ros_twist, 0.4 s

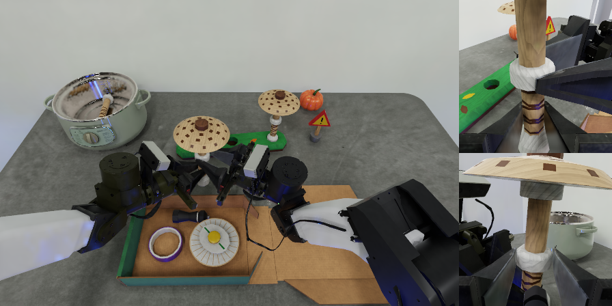R 432 19 172, 43 90 11, 90 -43 -2, 33. L 429 30 134, 62 -74 -27, -77 -64 1, 18. Camera 73 -34 605, 65 0 -76, 0 -100 0

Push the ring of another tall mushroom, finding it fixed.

right_twist: {linear: {x: 0.003, y: -0.003, z: 0.051}, angular: {x: -0.01, y: 0.03, z: 0.00}}
right_gripper: {position: 0.022}
left_twist: {linear: {x: 0.001, y: 0.000, z: 0.002}, angular: {x: 0.00, y: 0.00, z: 0.00}}
left_gripper: {position: 0.000}
